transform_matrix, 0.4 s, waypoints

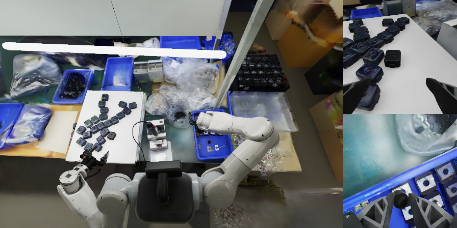R 387 -227 108, 17 7 -98, 91 -40 12, 22. L 256 405 183, 77 -32 -56, -39 -92 -1, 82. Camera -21 -28 1197, 45 -1 -89, -5 -100 -1
right matrix: 0.390 0.906 0.166 0.387 0.912 -0.405 0.069 -0.227 0.129 0.124 -0.984 0.108; gripper: 0.022
left matrix: 0.512 -0.385 0.768 0.256 -0.221 -0.923 -0.316 0.405 0.830 -0.008 -0.557 0.183; gripper: 0.082

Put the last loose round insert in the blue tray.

right matrix: 0.254 0.967 0.033 0.311 0.957 -0.257 0.132 -0.268 0.136 -0.002 -0.991 0.030; gripper: 0.010
